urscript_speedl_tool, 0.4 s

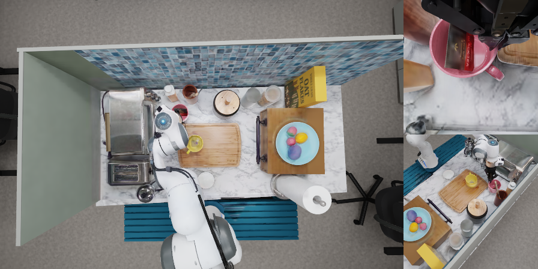R -154 965 122, 1 99 14, 2 14 -99, 5. Camera 1061, -2 100 4, 100 2 0

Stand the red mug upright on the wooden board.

speedl(in_tool([-0.001, 0.000, 0.001, 0.00, 0.00, 0.00]), a=5)
rq_move(255)
